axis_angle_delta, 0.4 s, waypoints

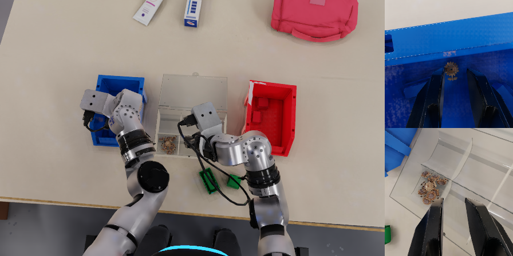R 306 35 65, 32 54 -78, 53 -78 -33, 21. L 347 256 19, 4 49 -87, 100 -10 0, 21. Camera 112 6 767, 30 4 -95, 13 -99 0

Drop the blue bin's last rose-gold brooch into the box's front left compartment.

right position: -1.0 -5.1 1.7; rotation: 0.47 -0.34 0.81 2.1; gripper: 4.5
left position: -0.2 0.3 -0.6; rotation: 0.01 0.72 0.70 0.4; gripper: 2.1
